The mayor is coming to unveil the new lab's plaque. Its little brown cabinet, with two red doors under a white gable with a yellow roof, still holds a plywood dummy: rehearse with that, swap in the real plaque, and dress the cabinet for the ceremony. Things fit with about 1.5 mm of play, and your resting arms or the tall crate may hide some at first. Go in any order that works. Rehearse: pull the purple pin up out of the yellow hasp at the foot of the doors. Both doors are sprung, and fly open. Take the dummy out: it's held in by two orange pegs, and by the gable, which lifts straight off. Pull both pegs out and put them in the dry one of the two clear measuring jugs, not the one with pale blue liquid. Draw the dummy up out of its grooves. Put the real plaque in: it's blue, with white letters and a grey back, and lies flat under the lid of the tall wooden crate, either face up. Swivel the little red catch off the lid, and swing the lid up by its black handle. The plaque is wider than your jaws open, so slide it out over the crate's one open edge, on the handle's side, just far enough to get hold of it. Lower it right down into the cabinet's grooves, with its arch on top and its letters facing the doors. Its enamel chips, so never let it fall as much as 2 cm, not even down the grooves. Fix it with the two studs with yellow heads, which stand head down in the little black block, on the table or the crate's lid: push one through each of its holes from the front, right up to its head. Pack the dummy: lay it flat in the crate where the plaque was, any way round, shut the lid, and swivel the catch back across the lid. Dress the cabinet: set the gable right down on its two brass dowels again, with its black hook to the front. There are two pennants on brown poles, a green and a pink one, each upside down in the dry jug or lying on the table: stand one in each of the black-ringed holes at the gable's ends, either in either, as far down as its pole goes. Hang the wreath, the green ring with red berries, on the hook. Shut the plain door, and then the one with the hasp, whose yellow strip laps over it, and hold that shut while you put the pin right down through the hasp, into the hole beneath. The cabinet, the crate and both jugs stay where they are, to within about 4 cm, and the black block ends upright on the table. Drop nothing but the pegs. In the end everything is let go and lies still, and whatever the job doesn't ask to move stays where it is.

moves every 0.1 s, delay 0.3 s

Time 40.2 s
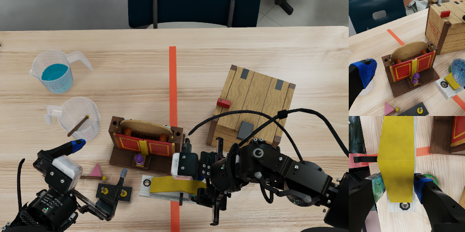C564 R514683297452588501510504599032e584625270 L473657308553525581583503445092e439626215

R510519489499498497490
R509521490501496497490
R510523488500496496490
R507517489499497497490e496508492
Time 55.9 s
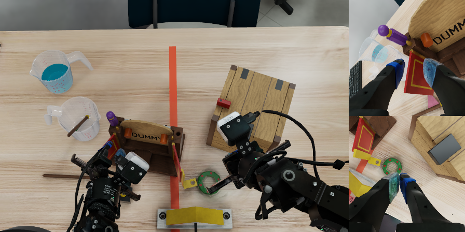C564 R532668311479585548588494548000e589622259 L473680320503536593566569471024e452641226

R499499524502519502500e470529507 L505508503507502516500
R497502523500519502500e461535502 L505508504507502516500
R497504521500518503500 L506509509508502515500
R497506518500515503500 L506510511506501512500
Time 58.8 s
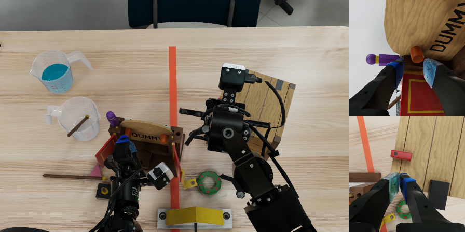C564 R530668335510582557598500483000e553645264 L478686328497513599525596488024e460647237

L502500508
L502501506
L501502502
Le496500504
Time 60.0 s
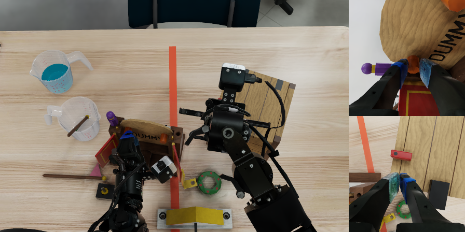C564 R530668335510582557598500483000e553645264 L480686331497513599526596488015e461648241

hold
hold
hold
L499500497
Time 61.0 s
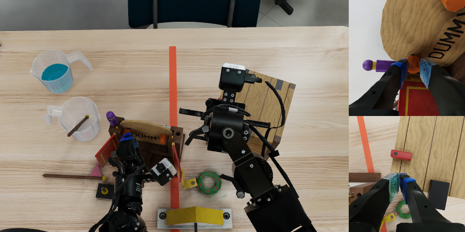C564 R530668335510582557598500483000e553645264 L480686329496513599526596488015e460648240

L498500491
L498500492
L498500492
L500500492
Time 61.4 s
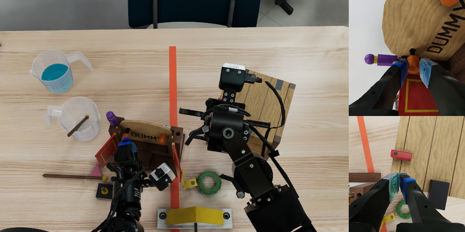C564 R530668335510582557598500483000e553645264 L479686327496513599526596488015e459647238

L500500492
L500500494
L500500497
hold
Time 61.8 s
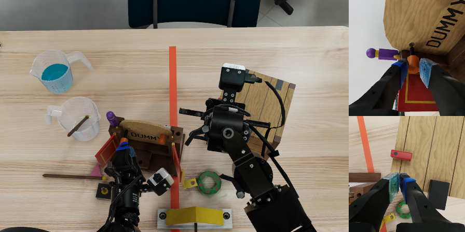C564 R530668335510582557598500483000e553645264 L478686324495513599526596488015e459646236

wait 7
L499494486499503499500
L497489472497505498500
L497492473496504499500
L484482487490504498500
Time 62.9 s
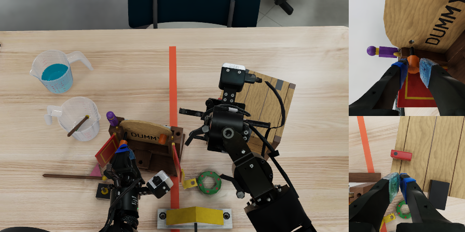C564 R530668335510582557598500483000e553645264 L478685322496513599526596488015e457645234

L469470499484505497500
L466468514487502499500e467481495
L474480522490500500500e484494506
L476488526490498499500
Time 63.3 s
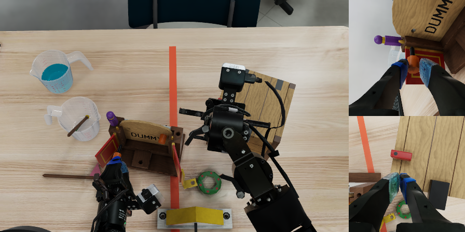C564 R530668335510582557598500483000e553645264 L473680315503526597528592474015e449640226

L482490521494498501500
L484493524495497501500
L484502527491497500500
L481499532492496501500
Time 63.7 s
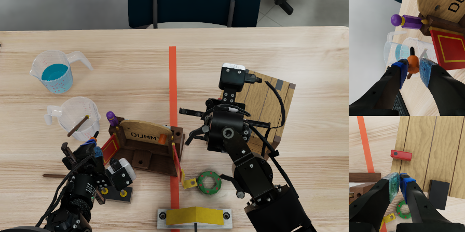C564 R530668335510582557598500483000e553645264 L462674321504542591529586459015e439636228

L484500526494496501500
L488501521496497501500
L491504517495497500500
L493504515496497500500
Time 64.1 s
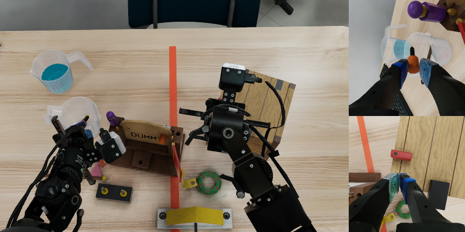C564 R530668335510582557598500483000e553645264 L457674331501552585531581450015e438639236

L496503513497498499500
L497504510497499499500
L497503508498499500500
L498503508498498500500
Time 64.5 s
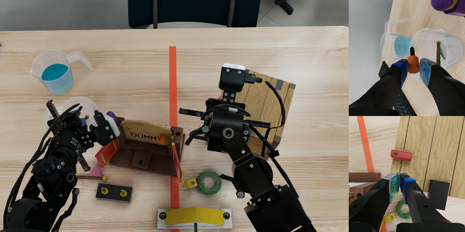C564 R530668335510582557598500483000e553645264 L453675337498557582532578447015e439641242

L498503507497498499500
L499503507497499499500
L499502506
L500501503
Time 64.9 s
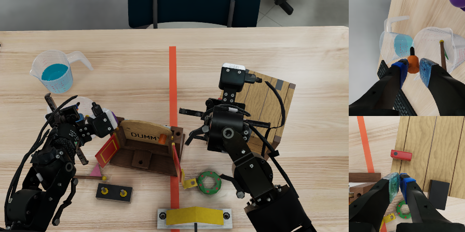C564 R530668335510582557598500483000e553645264 L451676340496559580533577445015e439641246

L502502501
L502502500499500499518
L502501500499500499518
L501501500499500500511
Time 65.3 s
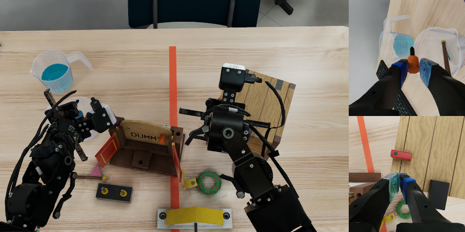C564 R530668335510582557598500483000e553645264 L450677341495560580533576444015e440642248

hold
hold
hold
hold
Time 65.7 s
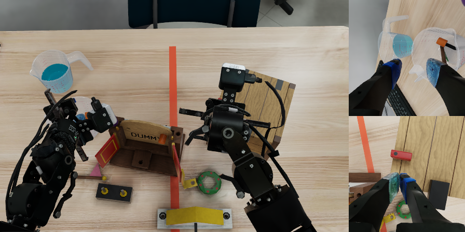C564 R530668335510582557598500483000e553645264 L451677341496561579534576444031e440642248

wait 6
L509497488505504501500
L517494476509508503500
L518497475506508503500
L518497476506507503500
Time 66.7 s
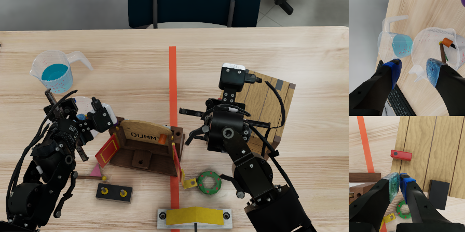C564 R530668335510582557598500483000e553645264 L451677341496560580533576445031e440642247

L522494475510509504500
L522498475508509503500
L524500476507509503500
L527498476509509503500
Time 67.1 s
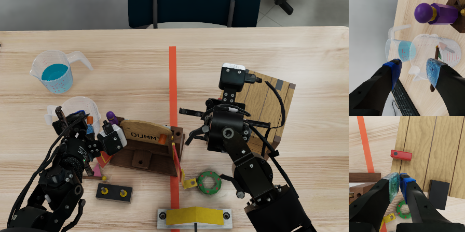C564 R530668335510582557598500483000e553645264 L458674333500550587523584452031e438639239

L525500478507508502500
L527502480507508503492
L531502482510509504492
L526506483506507502495
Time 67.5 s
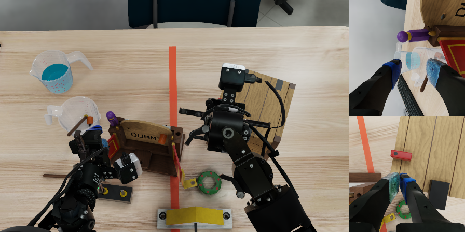C564 R530668335510582557598500483000e553645264 L467673324508539592513591460031e438637232

L526509487507508502500
L531509490511509504500
L525510492507507503500
L522512498506506503500
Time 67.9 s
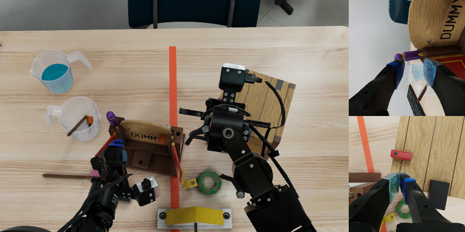C564 R530668335510582557598500483000e553645264 L479673319517527595504596472024e441638230

L521513503509507504500e507510519
L521514504508507503500e505510523
L513508503505505503500
L508507505503503502500
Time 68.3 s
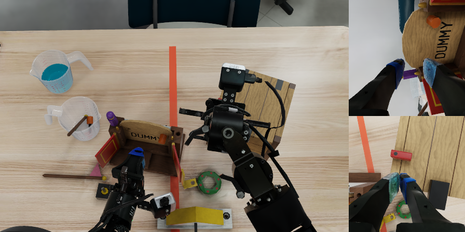C564 R530668335510582557598500483000e553645264 L489678317525517595495599483024e445641232

L507507506504503501500
L506508506504503502500e501504518
L506507505503503501500e498503519
L506505505503503501500
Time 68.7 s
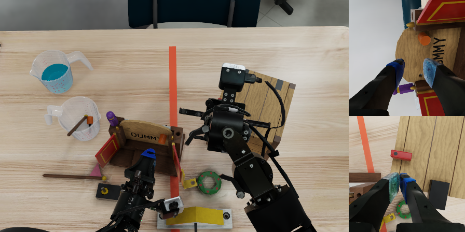C564 R530668335510582557598500483000e553645264 L493682318530512595491599490024e447644238

L502505504502502502500
L503504503502501501500
L505503503503502500500e501501515
L504503503e498500516
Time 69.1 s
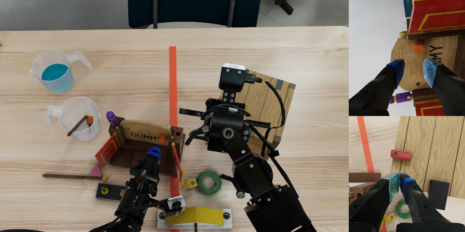C564 R530668335510582557598500483000e553645264 L496685320533509594488599494024e448645244

L503501502
hold
L498500500
L497500500
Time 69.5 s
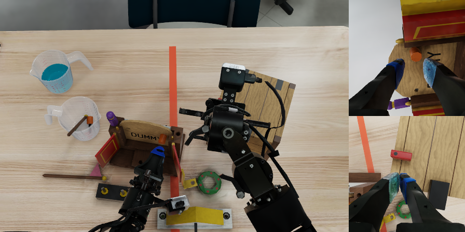C564 R530668335510582557598500483000e553645264 L498686321535507593488599497024e449646248

L497500500
hold
hold
hold
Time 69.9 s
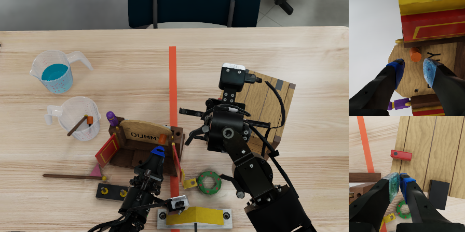C564 R530668335510582557598500483000e553645264 L498686321535507593488599497024e449646248

L500501506
L501501510
L503500511
L504499506
L503499505500500500500e499499511
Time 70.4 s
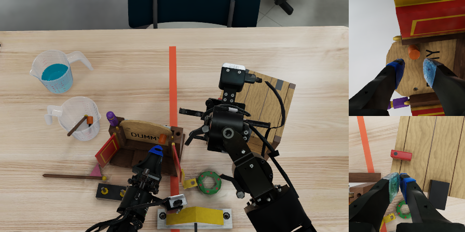C564 R530668335510582557598500483000e553645264 L497687323535507594487599497024e448646249

L503500506e499499513
L504499507
L501501508
L502501506
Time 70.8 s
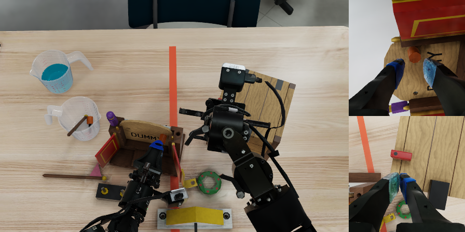C564 R530668335510582557598500483000e553645264 L497687325534507594488599497024e449646252

L503500503
L504499501
L503499500500500500486
L503499500500500500486
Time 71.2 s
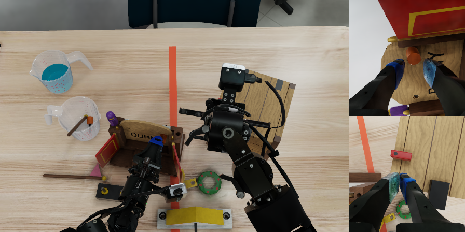C564 R530668335510582557598500483000e553645264 L497687328534507594487599497024e449646255

L503499500500500499492
L503499499500500499494
L503499499500500500494
L502500499500500500494
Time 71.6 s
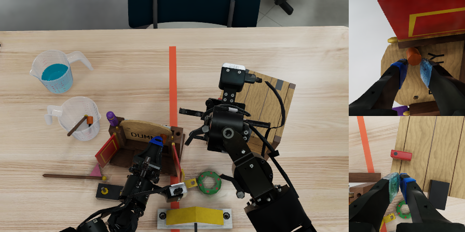C564 R530668335510582557598500483000e553645264 L497687328534507594487599497016e449646255

L502499500500500500504
L502500499
L502500499
hold
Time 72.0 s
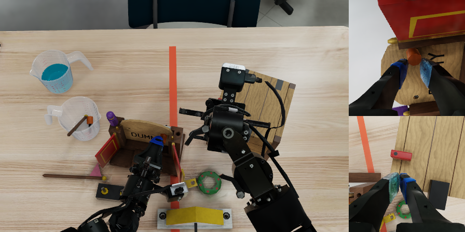C564 R530668335510582557598500483000e553645264 L497687328533507594487599497016e449646255

hold
L501499497
L500499494
L499499492
L499500491
L499500491
L498500492e494498502
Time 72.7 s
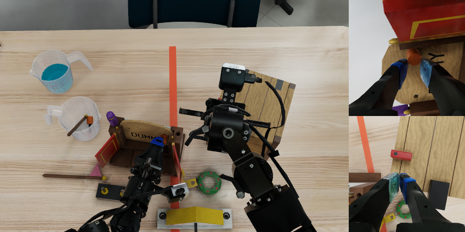C564 R530668335510582557598500483000e553645264 L497687327532508594487599497016e449646254

L498500491e493497502
L498500493
L498500494
L498500493
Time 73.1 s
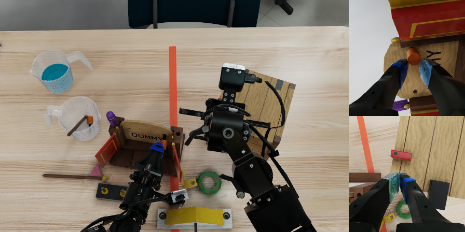C564 R530668335510582557598500483000e553645264 L497687324533508594487599497015e448646253

L497500491
L496500492
L494501496
L494501499
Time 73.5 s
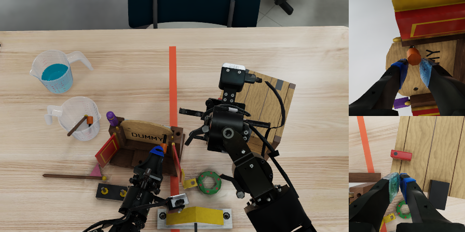C564 R530668335510582557598500483000e553645264 L498686322534507594487599497015e447645253

L495502500
L495502500
L495502500
L495502500
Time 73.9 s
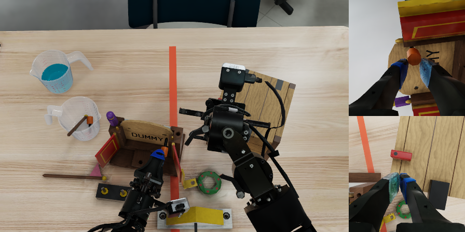C564 R530668335510582557598500483000e553645264 L498686320535507594487599497015e446645252

L495502500
L497501500
hold
hold
hold
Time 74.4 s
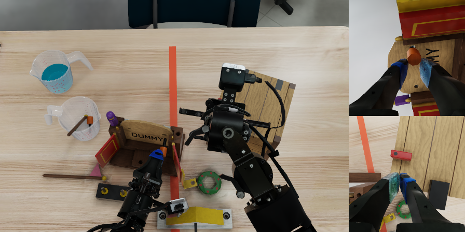C564 R530668335510582557598500483000e553645264 L497686320534507594487599497015e445645251

L494492491499502499500
L490483482498504498500
L483469485496507497500
L480457493494509496500
L474452504494512497500
L472453511494513498500
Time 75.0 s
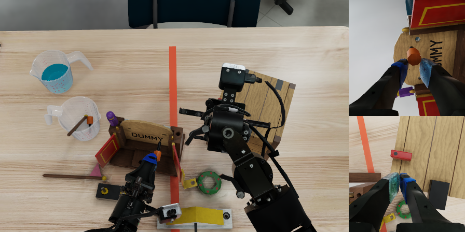C564 R530668335510582557598500483000e553645264 L493682316537509592488599495015e439640250

L471462518496512501500
L475472519496511502500e480463504
L476479520495510502500e486470501
L474485523496509503500
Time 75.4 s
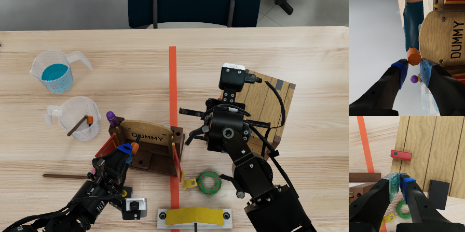C564 R530668335510582557598500483000e553645264 L482667316552518584491598484015e421624250

L472492525496509505500
L469496527495507506500
L471502527496506506500
L472508527496505506500
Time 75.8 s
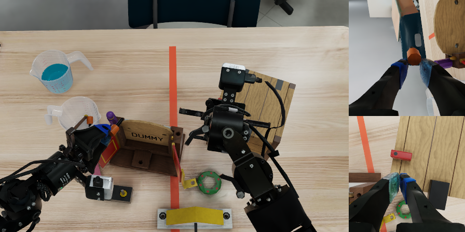C564 R530668335510582557598500483000e553645264 L473660323563526573487596477015e415612252

L474512526496504505500
L478516525497503505500
L481520521497502505500
L485519517498501504500
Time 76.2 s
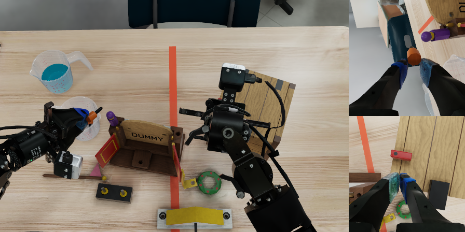C564 R530668335510582557598500483000e553645264 L461664331567538563476592470015e415612256

L489515513498501503500
L493513510
L495511508500500502500
L496510505
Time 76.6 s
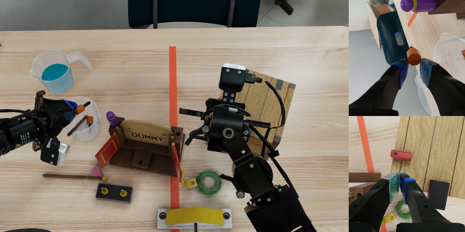C564 R530668335510582557598500483000e553645264 L453671338566545560469589467015e419618261

L498507505
L499506504500500501500
L500506504
L500505504499501501500
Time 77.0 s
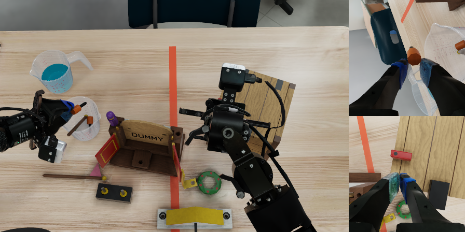C564 R530668335510582557598500483000e553645264 L450676341565547559467588466015e421621265

L500505504
L499504504
L501502502
L502500501
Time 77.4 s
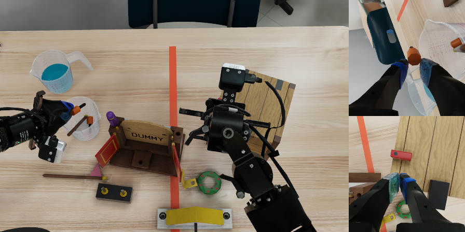C564 R530668335510582557598500483000e553645264 L449679342564549559466587465015e423622266

L503499501501501500517
L503499501501501500517
L503499501500501500511
L503499501
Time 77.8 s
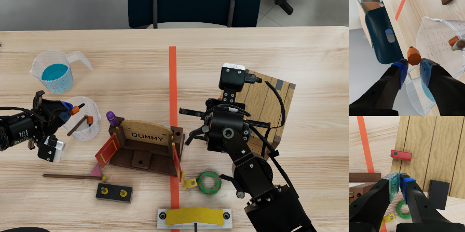C564 R530668335510582557598500483000e553645264 L448680342564549559465587464018e423623267

L502499501
hold
hold
hold
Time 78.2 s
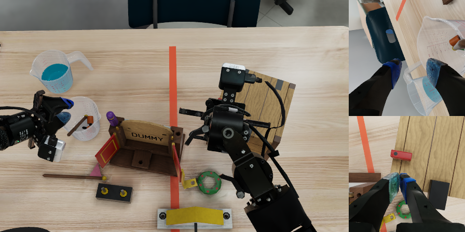C564 R530668335510582557598500483000e553645264 L448680342564549559465587465031e423623268

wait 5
R501503501500495500500
R502506501500490500500
R506510502500494499500
R506511503e490504491
R506510504e487504494
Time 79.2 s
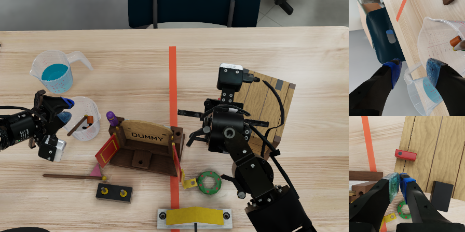C564 R529669335506582557599501488000e553645264 L449680342564549559465587465031e424623268

R506508506
R512504511
R512502513
R510499517
